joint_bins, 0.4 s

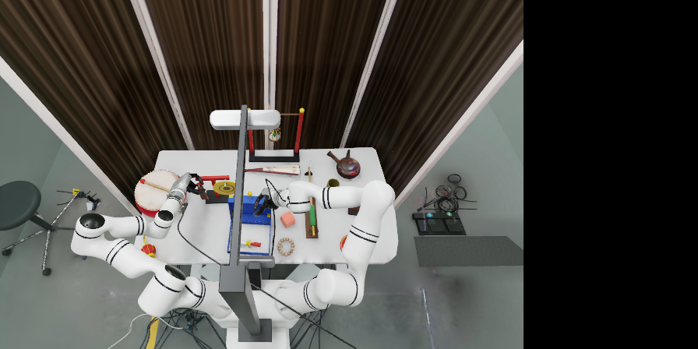R joints 89 -50 38 -115 84 48 -64, 310 10 295, -36 77 -52, 84 3 -54, 36, tips -10 94 119, -27 124 146, -23 74 84, -38 78 71, -54 82 61. L joints -39 -54 -32 -120 0 49 24, 446 231 242, 21 -74 -64, 94 34 -9, 29, tips -6 94 116, 11 118 148, 15 79 82, 32 81 74, 49 84 68. Camera -158 -37 1309, 53 2 -85, 1 -100 -2

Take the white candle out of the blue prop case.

128 128 128 128 128 128 128 103 128 128 128 128 128 128 128 128 128 128 128 128 128 128 128 44 161 145 125 11 113 176 91 128 128 128 128 128 128 128 128 128 128 128 128 128 128 128
